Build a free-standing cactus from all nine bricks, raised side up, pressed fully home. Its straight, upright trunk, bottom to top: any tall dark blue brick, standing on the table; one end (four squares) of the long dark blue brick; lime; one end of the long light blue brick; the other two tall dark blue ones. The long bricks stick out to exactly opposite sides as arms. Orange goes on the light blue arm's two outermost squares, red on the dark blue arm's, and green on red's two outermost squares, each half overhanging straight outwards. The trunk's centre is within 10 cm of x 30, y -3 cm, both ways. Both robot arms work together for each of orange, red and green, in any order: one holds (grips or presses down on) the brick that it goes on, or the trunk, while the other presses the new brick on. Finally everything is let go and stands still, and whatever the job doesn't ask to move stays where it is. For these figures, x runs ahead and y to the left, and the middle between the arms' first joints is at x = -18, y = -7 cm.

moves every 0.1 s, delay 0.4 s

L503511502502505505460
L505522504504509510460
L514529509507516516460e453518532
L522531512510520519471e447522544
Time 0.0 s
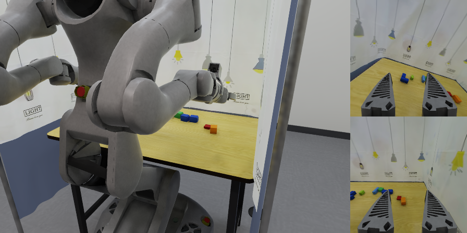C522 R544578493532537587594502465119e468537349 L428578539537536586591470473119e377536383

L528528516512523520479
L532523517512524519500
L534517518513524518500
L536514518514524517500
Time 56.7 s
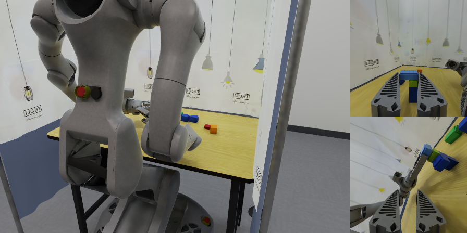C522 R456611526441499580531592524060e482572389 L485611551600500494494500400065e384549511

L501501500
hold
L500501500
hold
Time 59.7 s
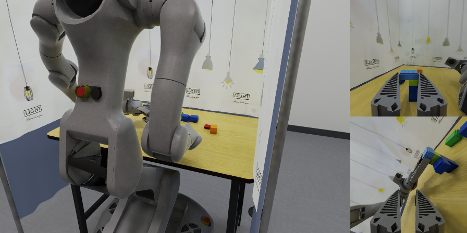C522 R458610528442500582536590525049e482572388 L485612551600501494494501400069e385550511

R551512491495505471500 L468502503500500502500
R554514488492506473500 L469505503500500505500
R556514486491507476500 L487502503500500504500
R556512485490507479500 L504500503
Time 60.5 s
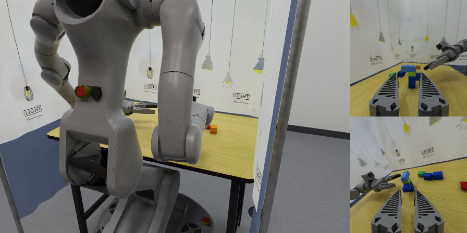C522 R495616525470539587590541513047e489569374 L474613551600505494494500400076e378547510

R558502480491511487500 L501499502
R557501479491511488500 L501499502
R551504487492510490500 L501499502
R546506496494509492500
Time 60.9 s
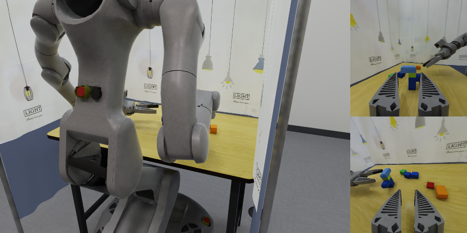C522 R518618519491555583598520498047e493568372 L475613551600505494494500400076e379547511

R529507504497505496500
R513509508
R506506505
R504501502
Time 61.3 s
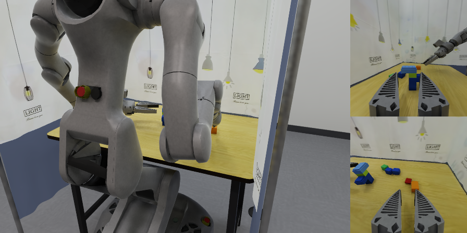C522 R538620513511564576598504483047e494570374 L475613551600505494494500400076e379547511

R503499500
R502500500
R502500500
R502500500
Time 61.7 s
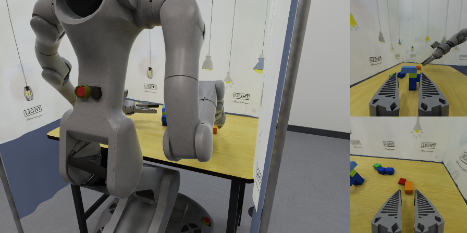C522 R543623515514565575598502480047e496572378 L475613551600505494494500400076e379547511

hold
hold
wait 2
R502505505 L508500499
R503510511 L516500498
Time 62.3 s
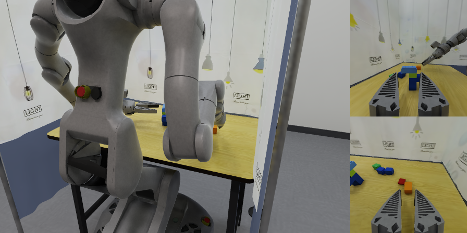C522 R544623515515565575598501480047e496572379 L475613551600505494494500400076e379547511

R504511514501501499500 L520500498500499500500
R504511514 L520500498
R503510511 L516500498
R503508509 L514499499
R502503505500500500460 L508500499501500500460
R501501502500500500460 L503500499501500500460
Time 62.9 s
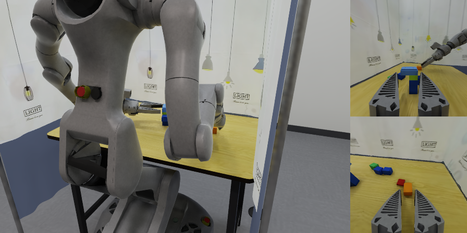C522 R545626519516564575598501479047e496573381 L481613551600505495495500400076e380547511

R500500500500500500472 L501500499500500500460
R500500500500500500473 L501500499500500500460
R500500500500500500473 L500500499500500500460
R500500500500500500473
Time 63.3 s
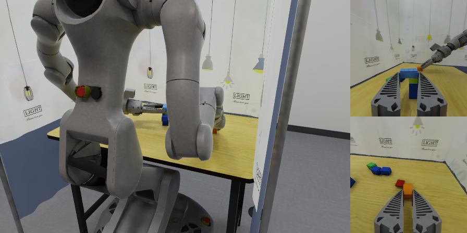C522 R546629522516564575598501479029e497574384 L485613551600505495495500400065e381547512

hold
hold
hold
hold
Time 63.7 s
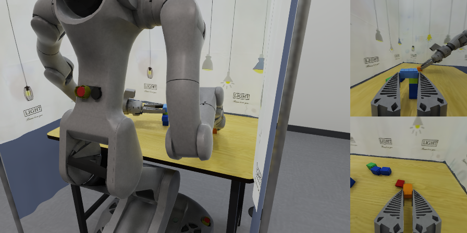C522 R546629522516564575598501479028e497574384 L485613551600505495495500400065e381547512

R500486500
R500471500
R489467511501497502490
R477471522501494504490
R464476533502491505490
R457479539503490505490
R455481539503489504490
R455481538503488504490
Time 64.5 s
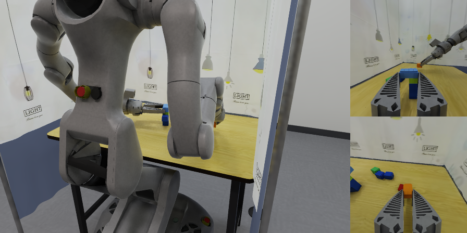C522 R543620524513564575598502481028e498575388 L485613551600505495495500400065e381547512

R455479536503487503490
R455478534502487503490
R454477532502487502490
R454475531503486500490
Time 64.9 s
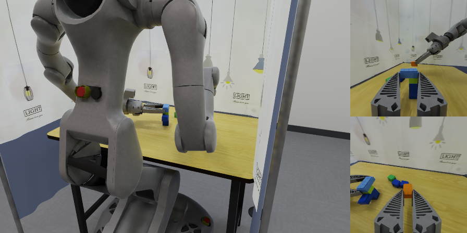C522 R528613537501563578600507493028e502578398 L485613551600505495495500400065e381547512

R453474529503486499490
R454473527503486499490
R452472525503485498490
R452472524503484496490e523489541
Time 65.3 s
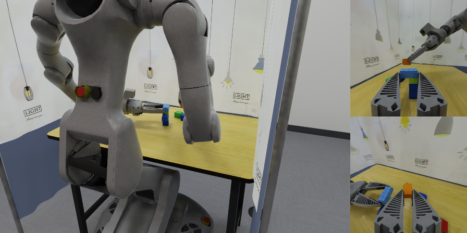C522 R510605550484560579599511511028e507578411 L485613551600505495495500400065e381547512

R452470522503483494490e526485544
R457469521504483491490
R455468519505481488490
R454468518505479486490
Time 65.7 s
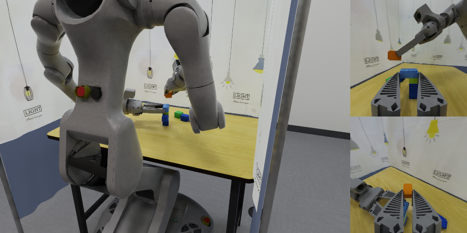C522 R487594562467557575593508535028e514576427 L485613551600505495495500400065e381547512

R463468519507479482490
R470468520509480478490
R484471521511482476490
R494472522511483475490
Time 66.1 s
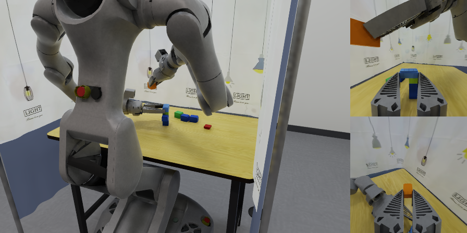C522 R466584568456559568581493558028e523568444 L485613551600505495495500400065e381547512

R504476521512484474490
R509476521513485474490
R514479519512485474490
R516480518512485474490
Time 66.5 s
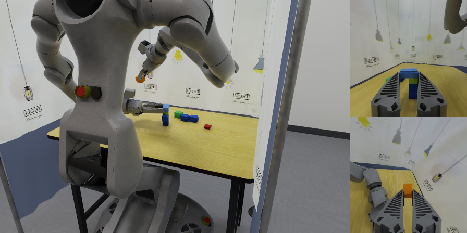C522 R453577573456566561554466577028e533551463 L485613551600505495495500400065e381547512

R519482515511485474490
R519485511510484475490
R520487508510484475490
R521491504509484474490
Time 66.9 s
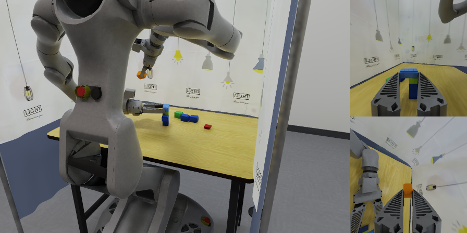C522 R455572579468571562518440578028e541531474 L485613551600505495495500400065e381547512

R520496498507483474490
R519499495506482474490
R520504490504481474490
R520507487503481474490
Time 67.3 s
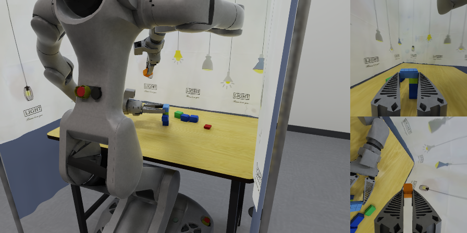C522 R463570582480573566477431569028e547514477 L485613551600505495495500400065e381547512

R520511483502481475490
R519515479501481475490
R519520474500480475490
R518522472500480475490
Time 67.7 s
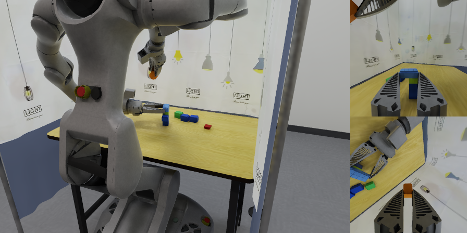C522 R471573579489574567442441555028e551501476 L485613551600505495495500400065e381547512

R516527468499479476490
R513530465498478477490
R508531472498484484490
R502530482498490490490
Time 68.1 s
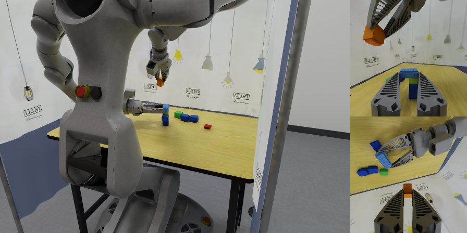C522 R481582570499575566410471531028e553490474 L485613551600505495495500400065e381547512

R499524491499496496490
R499521495
R499512498
R499506498
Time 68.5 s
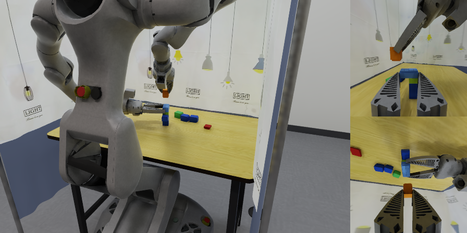C522 R486594559503576565400497507028e552484474 L485613551600505495495500400065e381547512

R499502499
R499502499
R499502499
hold
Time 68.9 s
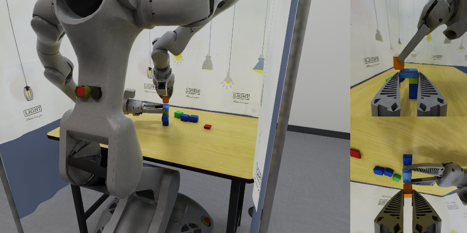C522 R486599557503576565400500505028e550487476 L485613551600505495495500400065e381547512

hold
hold
hold
R502502501498501500490
R504504502496502501490
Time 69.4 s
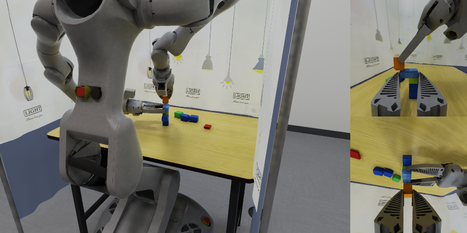C522 R486600557503576565400500505028e550487476 L485613551600505495495500400064e381547512

R502504500497501501490
R501504499
R499504498
R499503498
R499504498
R499504497
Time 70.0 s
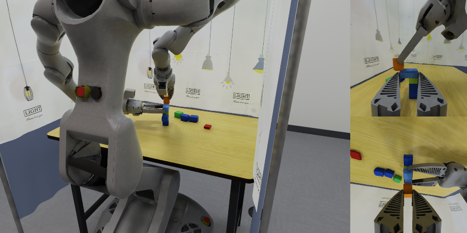C522 R487601558504578563400500507028e551488476 L485613551600505495495500400064e381547512

R500504497
R500505496
R500505496
R500505496
R500505496
R500504496
R500504496
R500505496
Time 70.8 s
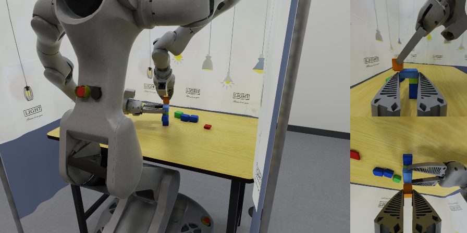C522 R487601558504578563400499507028e550488476 L485613551600505495495500400064e381547512

R500505496
R500504496
R501504495
R501504495
R500504496
R500504496
R500504495
R500503495
R500502495
R500503495
R500503495
R500504495
R500504495
R500505495
R500505495
R500505495
R500505495
R500505495
R500505495
R500505495
R500505495
R500505495
R500505495
R500505495
R500505495
R500505495
R500505495
R500505495
R500503495497499500490
R500502495497499500490
R500503495
R500503495
R501504495
R501504495
R500505495
R500505495
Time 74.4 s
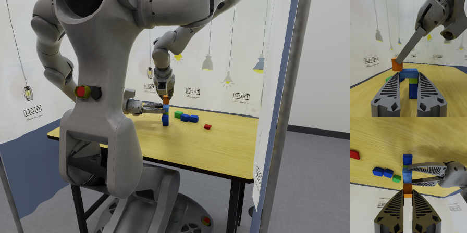C522 R487601558503578562400499506028e550488476 L485613550600505495495500400064e381547512

R500505495
R501505495
R501505494
R501505494
R501505495
R501505495
R501505494
R501505494
R501505494
R501505494
R501505494
R501505494
R501505494
R501503494
R501502494
R501502494
R501503494
R500504495
R500504495
R501504495
R501505495
R500505495
R500505495
R500505495
R501505495
R501505495
R500505495
R500505495
R501505495
R501505496
R500505495
R500505495
R501505496
R501505495
R500503495498500499490
R501501495
R501502495
R501503496
R500504496
R500504496
R500504496
R501505496
R501505496
R500505496
R500505496
R501505496
R501505496
R500505496
R500505496
R501505496
R501505496
R501505496
R500505496
R500505496
R501505496
R501503496498501500490
R501501496
R501502496
R500503496
R500504496
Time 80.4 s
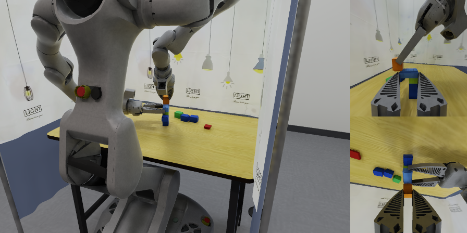C522 R487601558504579562400500506028e550488476 L485613550600505495495500400064e381547512

R501504496
R501504496
R500505496
R500505496
R500505496
R501505496
R501505496
R500504496
R500504496
R501505496
R501505496
R501504496
R500504496
R500505496
R501505496
R500504496
R500503496
R501501496
R501502496
R500503496
R500503497
R500504497
R500504496
R500505496
R500505496
R500505496
R500505496
R500504496
R500504496
R500505496
R500505496
R500504496
R500504496
R500504497
R500505496
R500505496
R500504496
R500503496
R500501496498499500490
R500502496
R500503497
R500503497
R500504497
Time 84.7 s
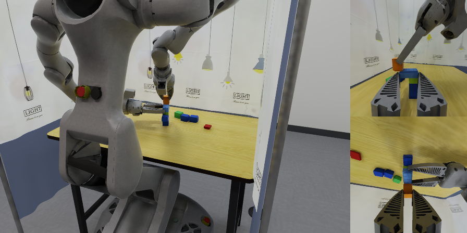C522 R487601558504579561400500507028e550488476 L485613550600505495495500400064e381547512

R500504497
R500505497
R500505496
R500505496
R500505496
R500505496
R500505496
R500504496
R500504496
R500505496
R501505496
R500504496
R500504496
R500505496
R501505496
R501503496
R501501496
R501502496
R500503496
R500504496
R500504496
R500504496
R500505496
R500505496
R500505496
R500505496
R500504496
R500504496
R500505496
R500505496
R500504496
R500504496
R500504496
R500504496
R500504496
R500504496
R500503496
R500501496
R500502496
R500503496
R500503496
R500504496
R500504496
R500505496
R500505496
R500504496
R500504496
R500504496
R500504496
R500504496
R500504496
R500504496
R500504496
R500504496
R500504496
R500504496
R500504496
R500503496
R500501496
R500502496
R500503496
R500503496
R500504496
R500504496
R500505496
R500505496
R500504496
R500504496
R500504496
R500504496
R500504496
R500504496
R500504496
R500504496
R500504496
R500504496
R500504496
R500504496
R500503496
R500501496
R500502496
R500503496
R500503496
R500504496
R500504496
R500504496
R500504496
R500504496
R500504496
R500504496
R500504496
R500504496
R500504496
R500504496
R500504496
R500504496
R500504496
R500504496
R500504496
R500503496
R500501496
R500502496
R500503496
R500503496
R500504496
R500504496
R500505496
R500505496
R500504496
R500504496
R500504496
R500504496
R500504496
R500504496
R500504496
R500504496
R500504496
R500504496
R500504496
R500504496
R500503496
R500501496
R500502496
R500503496
R500503496
R500504496
R500504496
R500505496
R500505497
R500505497
R500504496
R500504496
R500504496
R500504496
R500504496
R500504496
R500504496
R500504496
R500504496
R500504496
R500504496
R500503496
R500501496
R500502496
R500503496
R500503496
R500504496
R500504496
R500505496
R500505496
R500505496
R500504496
R500504496
R500505496
R500505496
R500504496
R500504496
R500505496
R500505496
R500504496
R500504496
R500504496
R500503496
R500501496
R500502496
R500503496
R500503497
R500504497
R500504496
R500505496
R500505496
R500505497
R500504497
R500504496
R500505496
R500505496
R500504496
R500504496
R500505496
R500504496
R500504496
R500505496
R500505496
R500503496498500500490
R500501496
R500502496
R500503496
R500504496
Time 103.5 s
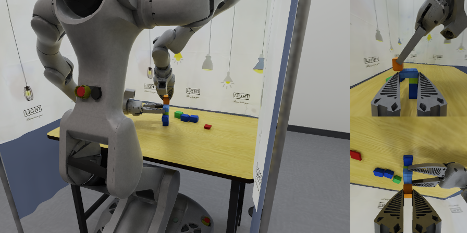C522 R487601558504579561400500506028e550488476 L485613550600505495495500400064e381547512

R500504497
R500504497
R500505496
R500505496
R500505496
R500505496
R500505496
R500505496
R500505496
R500505496
R500505496
R500505496
R500505496
R500505496
R500505496
R500505496
R500503496
R500501496
R500502496
R500503496
R500504496
R500504496
R500504496
R500505496
R500505496
R500505496
R500505496
R500505496
R500505496
R500505496
R500505496
R500505496
R500505496
R500505496
R500505496
R500505496
R500505496
R500503496
R500501496
R500502496
R500503496
R500504496
R500504496
R500504496
R500505496
R500505496
R500505496
R500505496
R500505496
R500505496
R500505496
R500505496
R500505496
R500505496
R500505496
R500505496
R500505496
R500505496
R500503496
R500501496
R500502496
R500503496
R500503496
R500504496
R500504496
R500505496
R500505496
R500504496
R500505496
R500505496
R500504496
R500504496
R500505496
R500505496
R500504496
R500504496
R500505496
R500505496
R500504496
R500503496
R500501496
R500502496
R500503496
R500503496
R500504496
R500504496
R500505496
R500505496
R500505496
R500505496
R500505496
R500504496
R500504496
R500505496
R500505496
R500504496
R500504496
R500505496
R500505496
R500504496
R500503496
R500501496
R500502496
R500503496
R500503496
R500504496
R500504496
R500505496
R500505496
R500504496
R500504496
R500504496
R500505496
R500505496
R500504496
R500504496
R500504496
R500504496
R500504496
R500504496
R500504496
R500503496
R500501496
R500502496
R500503496
R500503496
R500504496
R500504496
R500505496
R500505496
R500505496
R500505496
R500505496
R500505496
R500504496
R500504496
R500505496
R500505496
R500504496
R500504496
R500505496
R500505496
R500503496
R500501496
R500502496
R500503496
R500503496
R500504496
R500504496
R500505496
R500505496
R500505497
R500505497
R500505496
R500505496
R500504496
R500504496
R500505496
R500505496
R500504496
R500504496
R500505496
R500505496
R500503496498499500490
R500501496
R500502496
R500503496
R500504496
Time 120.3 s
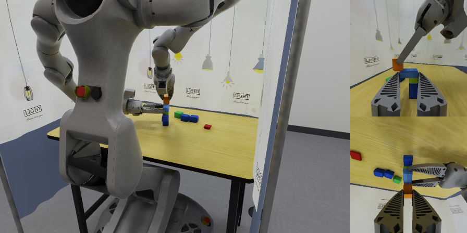C522 R487602558504580560400500506028e550488476 L485613551600505495495500400064e381547512

R500504496
R500504496
R500505496
R500505496
R500505496
R500505496
R500505496
R500505496
R500505496
R500505496
R500505496
R500505496
R500505496
R500505496
R500505496
R500505496
R500489498
R501473500500500500490
R514471508497509503490
R527479514493519505490
R529488520493525508490 L500500500500500500516
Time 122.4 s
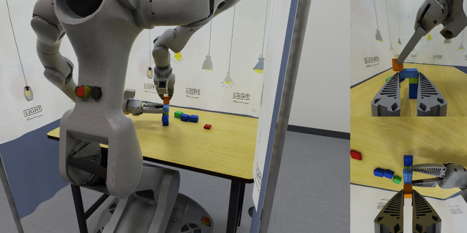C522 R487601558503581559400500506028e551487476 L485613551600505495495500400064e381547512

R524494520495526510490 L500500500500500500516
R518499519496527512490 L500500500500500500515
R513498520497527513490
R508497521499527514490 L487500501
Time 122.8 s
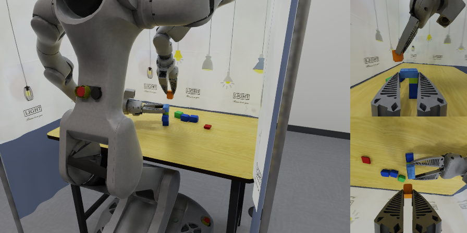C522 R492594559508584553402497518028e552484474 L485613550600505495495500400064e381547512

R506496521500527514490 L475499502
R503494520500527515490 L466495511501499502500
R500493520500527515490 L464490518502499503500
R499494519501527515490 L475479532504498506469
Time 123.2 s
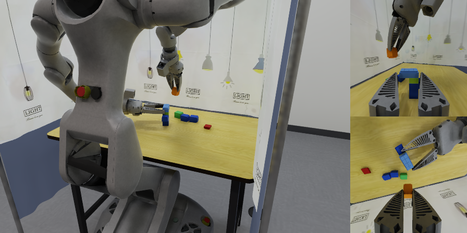C522 R500592568512589543420483557028e551490476 L485613550600505495495500400078e380546512

R497494517501527515490 L486471541506498509468
R495495514500526515490 L500464545509498511484
R492495513500526515490 L508463545511498512500
R492498508499523513490 L517462542514499512500e483457507
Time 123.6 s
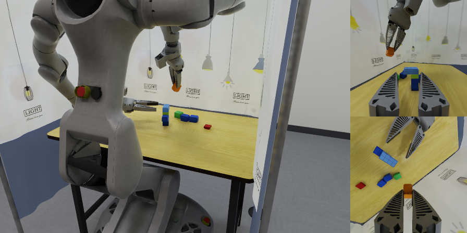C522 R500588576508591540451469582028e548497478 L474610555600508495495502400070e374542512

R492500503498519511490 L522464541517500512500e488463505
R493501500499513508490 L521472533515500510500
R494501500499510506490 L519477527513500509500
R497501499499505503490 L514481521509500506500
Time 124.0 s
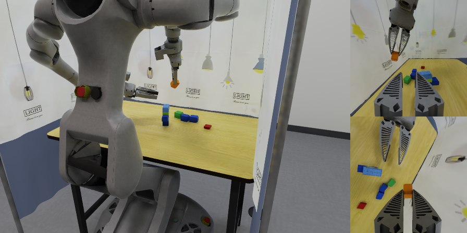C522 R498585582503592538490462592028e543503481 L475598570597524499495514401045e366524517

L511485516507500503500
L505493509504499502500
L502497504
L499499503
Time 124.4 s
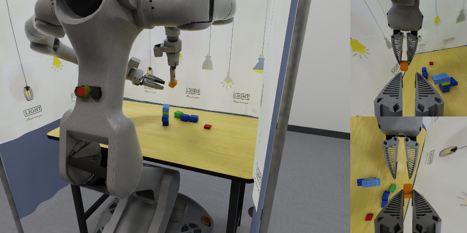C522 R495585582500593536510464593028e540506483 L483588581593537504491532406045e364514519

L499500503
L499500502
L499500502
hold
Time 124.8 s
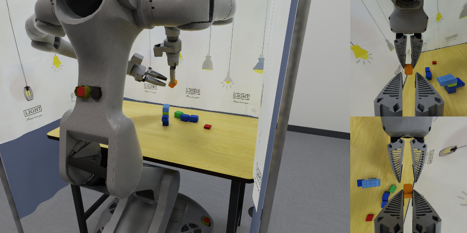C522 R495585582500593536511464593028e539506483 L485586583592539506490536407045e364511520

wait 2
L506503501
L512506501
L516508500
L516509499
L513509498498500500500
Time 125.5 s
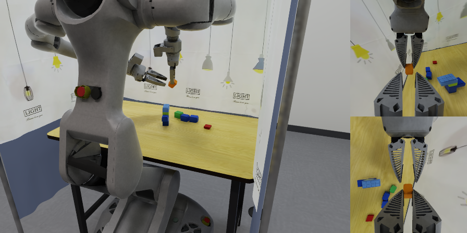C522 R495585582500593536511464593028e539506483 L485586584592539506491536407045e364512520

L511509498
L506506498499500500460
L503503498499500500460
L500502499500500500472
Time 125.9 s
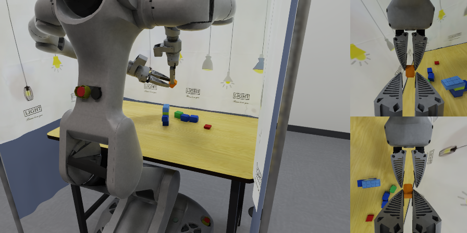C522 R495585582500593536511464593028e539506483 L491587585592539507491537407045e367513522

L500502499500500500472
L500502499500500500472
L500502499
hold
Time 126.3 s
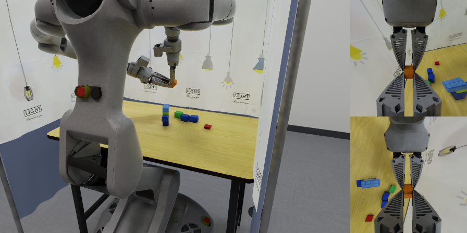C522 R495585583500593537511464592028e539506483 L493589585592539506491536407028e369514522

hold
hold
R499500500500500500518
R499500500500500500518
R499500500500500500517
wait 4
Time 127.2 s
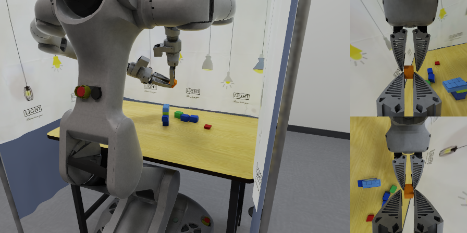C522 R495585582500593536511464593042e539506483 L493589585592539506491536407028e369514522

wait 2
R501487495
R501474490
R499470482502492493500 L504499500506502501490
R498475476503484486500 L509497499513503502490
R499488474504479481500 L514493499521505503490
R500497476505477480500 L515491497527507503490
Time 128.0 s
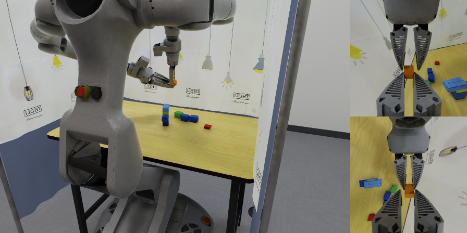C522 R495583580500593536511465593044e540505482 L493589585592539506491536407028e369514522

R499505475504475480500 L513491496528508503490
R499507476503474480500e505470494 L511492494528509503490
R498510476503473481500e503469494 L507493494528509502490
R496509477504472482500 L505494493528510502490e493503495
